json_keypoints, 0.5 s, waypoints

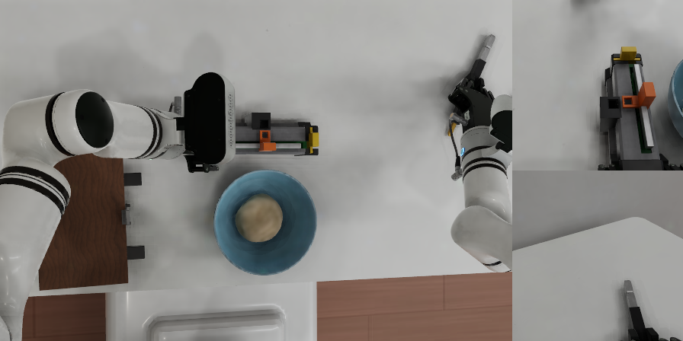R 446 -349 18, 71 -32 -62, -41 -91 0, 13. L 341 82 45, 1 -54 -84, -100 -2 1, 44. Camera 303 205 854, 0 -22 -98, 1 -98 22
{"right": {"points": [360.4, -310.5, 92.9, 452.8, -333.9, 18.3, 439.4, -363.9, 18.3]}, "left": {"points": [340.6, 147.5, 145.6, 309.4, 81.7, 45.0, 373.4, 83.1, 44.6]}}

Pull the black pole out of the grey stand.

{"right": {"points": [359.9, -309.4, 92.3, 455.9, -326.5, 18.6, 436.9, -369.3, 18.6]}, "left": {"points": [340.6, 147.5, 145.6, 331.5, 82.1, 44.9, 351.5, 82.6, 44.8]}}
